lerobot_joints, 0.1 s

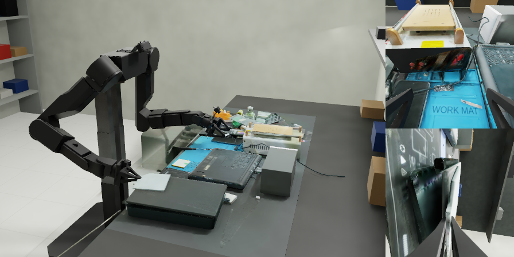R joints 43 24 -14 -105 63 -12 -12, 232 -367 74, 98 10 -19, 19 2 98, 7. L joints -5 -4 2 105 5 0 -33, 439 227 93, 92 -1 -39, 0 -100 2, 99. Camera 939 -1669 826, -32 88 -34, 94 34 0
{"right_j1.pos": 42.9, "right_j2.pos": 23.9, "right_j3.pos": -14.4, "right_j4.pos": -104.8, "right_j5.pos": 62.6, "right_j6.pos": -12.5, "right_j7.pos": -12.2, "right_grip.pos": 7, "left_j1.pos": -4.9, "left_j2.pos": -3.7, "left_j3.pos": 1.7, "left_j4.pos": 104.8, "left_j5.pos": 5.2, "left_j6.pos": -0.3, "left_j7.pos": -32.7, "left_grip.pos": 99}

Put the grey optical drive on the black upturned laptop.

{"right_j1.pos": 43.4, "right_j2.pos": 25.0, "right_j3.pos": -15.1, "right_j4.pos": -108.4, "right_j5.pos": 61.6, "right_j6.pos": -9.3, "right_j7.pos": -10.7, "right_grip.pos": 0, "left_j1.pos": -4.9, "left_j2.pos": -3.7, "left_j3.pos": 1.7, "left_j4.pos": 104.8, "left_j5.pos": 5.2, "left_j6.pos": -0.3, "left_j7.pos": -32.7, "left_grip.pos": 99}
